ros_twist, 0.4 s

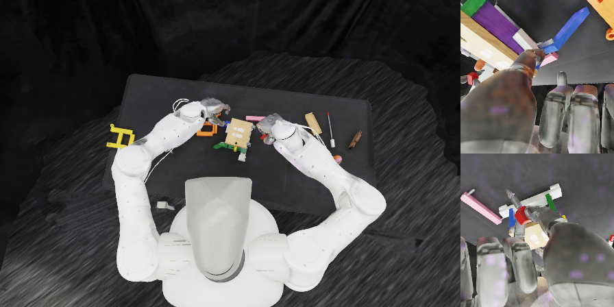R 470 -156 154, -3 -2 -100, -97 -24 3, 8, tips -39 -87 193, -39 -101 194, -24 -78 98, -3 -82 92, 18 -87 80. L 577 16 102, -3 -35 -94, 97 -23 5, 36, tips -46 71 198, -46 117 198, -25 75 101, -5 78 96, 15 80 86. Camera 42 -27 1288, 30 1 -96, 2 -100 -1

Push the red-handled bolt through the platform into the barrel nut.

right_twist: {linear: {x: -0.006, y: 0.041, z: 0.025}, angular: {x: 0.26, y: 0.05, z: 0.06}}
right_gripper: {position: 0.000}
right_thumb: {thumb_x: 0.000, thumb_y: 0.000, thumb_z: 0.000}
right_index: {index_x: 0.000, index_y: 0.000, index_z: 0.000}
right_middle: {middle_x: 0.000, middle_y: 0.000, middle_z: 0.000}
right_ring: {ring_x: 0.000, ring_y: 0.000, ring_z: 0.000}
right_little: {little_x: 0.000, little_y: 0.000, little_z: 0.000}
left_twist: {linear: {x: 0.000, y: 0.008, z: -0.031}, angular: {x: 0.02, y: 0.00, z: -0.01}}
left_gripper: {position: 0.035}
left_thumb: {thumb_x: 0.000, thumb_y: 0.000, thumb_z: 0.000}
left_index: {index_x: 0.000, index_y: 0.000, index_z: 0.000}
left_middle: {middle_x: 0.000, middle_y: 0.000, middle_z: 0.000}
left_ring: {ring_x: 0.000, ring_y: 0.000, ring_z: 0.000}
left_little: {little_x: 0.000, little_y: 0.000, little_z: 0.000}
